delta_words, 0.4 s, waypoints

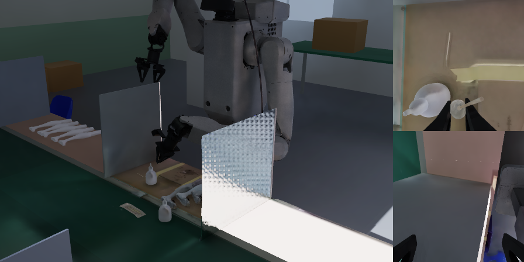R -230 485 2032, -20 95 -24, 63 31 71, 89. L -167 783 1762, -48 86 21, 66 19 73, 15. Camera 868, 0 34 94, 100 0 0

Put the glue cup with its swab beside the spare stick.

L left 83 down 27 away 11 cw 6 close 5
